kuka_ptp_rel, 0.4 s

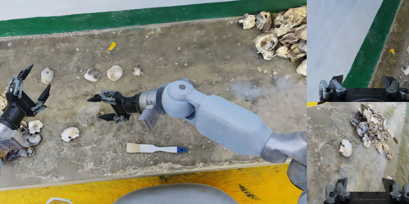R joints -25 72 -38 75 -24 14 -29, 421 208 64, 11 84 -54, 64 35 68, 68. L joints 56 -7 15 -103 -15 -11 -12, 498 333 198, 82 -39 -41, -55 -40 -73, 76. Camera 167 53 1207, 22 -2 -98, -10 -100 0

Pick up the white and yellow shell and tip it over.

R: PTP_REL {A1 -4.36, A2 9.47, A3 8.41, A4 -4.46, A5 19.08, A6 -21.64, A7 -15.14}
R: GRIP(67.8)
L: PTP_REL {A1 1.29, A2 1.83, A3 -0.10, A4 4.13, A5 -43.48, A6 -10.34, A7 24.87}
L: GRIP(77.6)
